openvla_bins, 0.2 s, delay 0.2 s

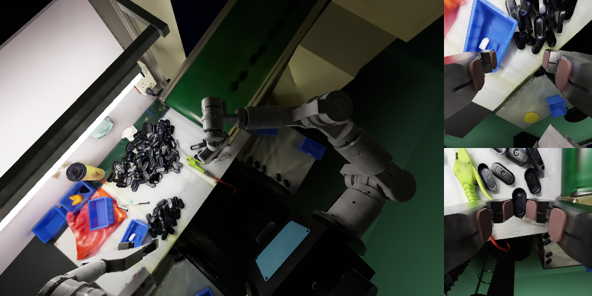R -41 39 997, -4 17 99, 73 -67 14, 27. L -367 454 846, 5 27 96, 100 -9 -3, 102. Camera 1037, 1 -21 -98

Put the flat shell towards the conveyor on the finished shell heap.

67 198 98 138 75 66 67 128 128 128 128 128 128 255
